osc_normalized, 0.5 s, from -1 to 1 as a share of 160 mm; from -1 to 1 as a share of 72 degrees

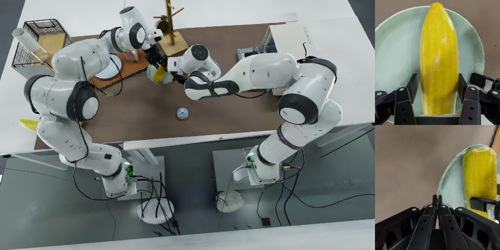R 412 44 140, 30 33 -90, 66 61 44, 4. L 473 106 150, -20 -31 -93, -50 -78 37, 57. Camera -229 14 1065, 37 -2 -93, -8 -100 -2

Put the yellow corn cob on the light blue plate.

[-0.003, -0.001, 0.002, 0.000, 0.000, 0.000, 1.00, 0.001, 0.003, -0.003, -0.001, 0.000, 0.000, 0.82]
